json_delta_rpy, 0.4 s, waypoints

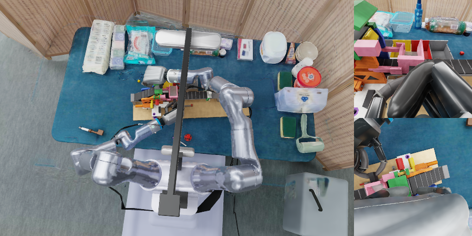R 402 145 203, -27 8 -96, 13 99 5, 13, tips -10 102 112, -23 123 132, -28 81 85, -45 82 78, -63 85 73. L 367 42 113, 86 11 -50, 13 -99 2, 13, tips -6 95 114, 14 113 144, 16 84 79, 34 89 74, 51 87 66. Camera -70 -10 1304, 29 3 -96, 9 -100 0

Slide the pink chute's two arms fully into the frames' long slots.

{"right": {"position": {"x": 1.0, "y": -2.9, "z": -3.6}, "rotation": {"roll": -0.5, "pitch": -0.2, "yaw": -0.2}, "grip": 0.11, "thumb": {"thumb_x": -0.2, "thumb_y": -0.3, "thumb_z": 0.6}, "index": {"index_x": 0.0, "index_y": 0.5, "index_z": 0.1}}, "left": {"position": {"x": -0.3, "y": 7.4, "z": -0.1}, "grip": 0.00, "thumb": {"thumb_x": 0.1, "thumb_y": -0.1, "thumb_z": 0.3}, "index": {"index_x": 0.0, "index_y": 0.1, "index_z": 0.0}, "middle": {"middle_x": 0.0, "middle_y": 0.0, "middle_z": -0.1}, "little": {"little_x": 0.0, "little_y": 0.0, "little_z": -0.1}}}
